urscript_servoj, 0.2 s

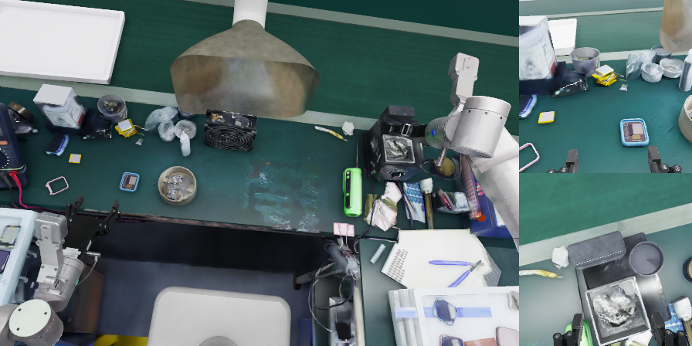R joints 65 59 -62 -88 134 48 -66, 533 -374 181, 42 -10 -90, -23 -97 0, 69. L joints 48 22 -9 -122 -22 5 1, 348 297 69, 94 -7 -34, -7 -100 0, 70. Camera 148 15 847, 37 -8 -93, 6 -99 11
servoj([1.1278, 1.0230, -1.0836, -1.5395, 2.3366, 0.8303, -1.1570]) # right
rq_move(5) # right
servoj([0.8421, 0.3790, -0.1611, -2.1245, -0.3918, 0.0798, 0.0126]) # left
rq_move(1) # left

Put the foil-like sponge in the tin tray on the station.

servoj([1.1465, 1.0463, -1.0789, -1.5751, 2.3820, 0.8305, -1.1972]) # right
rq_move(1) # right
rq_move(0) # left
